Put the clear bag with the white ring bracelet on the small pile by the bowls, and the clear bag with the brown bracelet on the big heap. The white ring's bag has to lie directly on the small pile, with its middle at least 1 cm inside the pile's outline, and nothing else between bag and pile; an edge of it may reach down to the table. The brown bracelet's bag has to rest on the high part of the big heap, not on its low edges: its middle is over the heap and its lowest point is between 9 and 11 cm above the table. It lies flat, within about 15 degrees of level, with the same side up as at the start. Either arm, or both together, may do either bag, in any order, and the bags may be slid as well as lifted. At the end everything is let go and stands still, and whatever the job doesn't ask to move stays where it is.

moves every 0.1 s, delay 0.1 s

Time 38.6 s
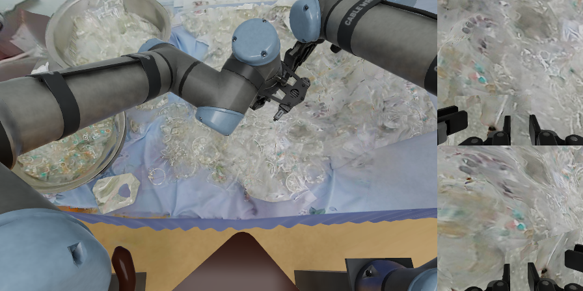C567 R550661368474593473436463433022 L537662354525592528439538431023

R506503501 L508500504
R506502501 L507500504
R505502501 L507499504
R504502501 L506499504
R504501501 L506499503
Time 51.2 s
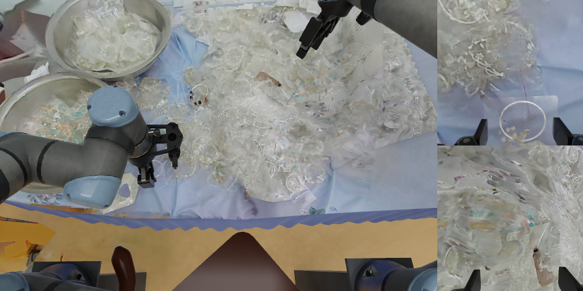C567 R559648375474593473436462433081 L458680308500600500513500401070

hold
L501498516502502501500
L501495553506508502500
L500494603511515505500
L499497650515521508500
L499499631513518507500
L497506646514520509500
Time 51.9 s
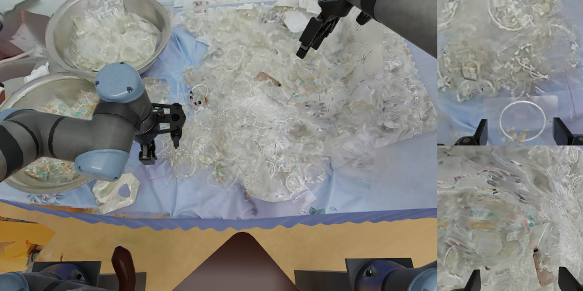C567 R559648375474593473436462433081 L458678333496600509500509400070

L498507606510514507500
L496513610510515508500
L496514592509512507500
L497511568506509505500
L498508545504506503500
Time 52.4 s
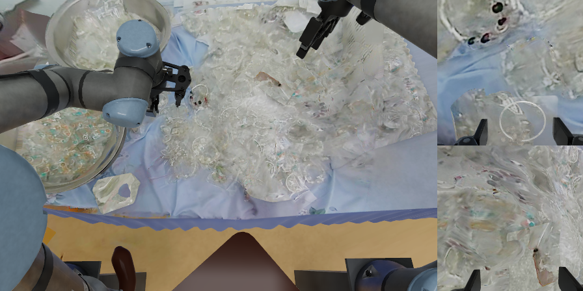C567 R559648375474593473436462433081 L457681366491597520484519403070

L499505525502503502500
L499503512
L500502506
L500501503
L500501502
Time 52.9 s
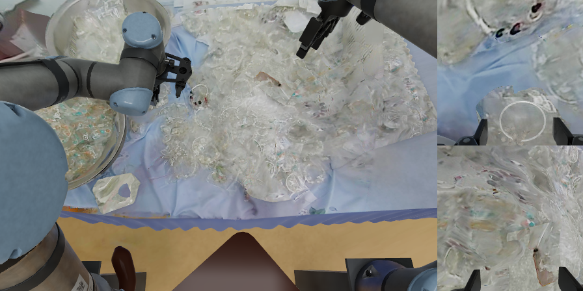C567 R559648375474593473436462433081 L457682372490597522481520404070

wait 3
L500503500
L500505500
L500506500
L500507499
L500507499
L500507498
